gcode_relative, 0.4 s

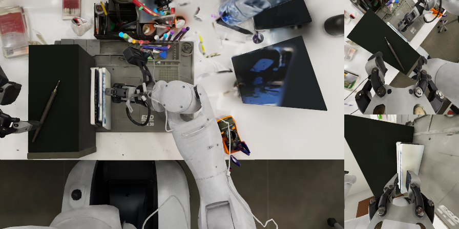R 386 -27 80, 13 85 -50, 3 -51 -86, 20. L 323 110 270, 19 -56 -81, -73 -62 26, 85. Camera 288 -202 861, 4 -1 -100, 1 -100 1

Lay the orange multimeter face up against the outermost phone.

T1 G91 G1 X-16.8 Y-94.4 Z34.3 A-12.5 B-6.9 C2.3 S73.5
T2 G91 G1 X0.0 Y0.0 Z0.0 A0.0 B0.0 C0.0 S85.7
